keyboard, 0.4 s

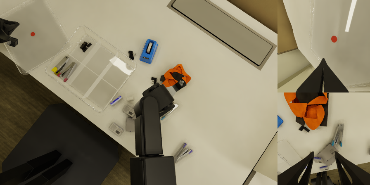R 70 742 57, 2 100 1, 56 0 -83, 56. L -515 779 386, 42 71 56, -43 70 -57, 0. Camera 832, 0 99 12, 100 0 0

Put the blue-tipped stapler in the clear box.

R> d36 f5 s14 e2 z6
